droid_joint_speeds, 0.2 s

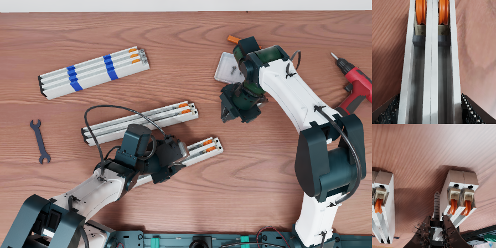R joints 19 116 92 -70 -26 76, 328 -67 101, -19 40 -90, -86 -51 -5, 11. L joints -24 81 22 5 32 35, 229 65 41, 26 -66 -70, -93 -37 0, 42. Camera 21 10 900, 34 4 -94, 1 -100 -4

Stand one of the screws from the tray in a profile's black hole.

[-0.05, -0.12, -0.33, 0.04, -0.30, 0.15, 1.00, 0.00, 0.00, 0.00, 0.00, 0.00, 0.00, 1.00]
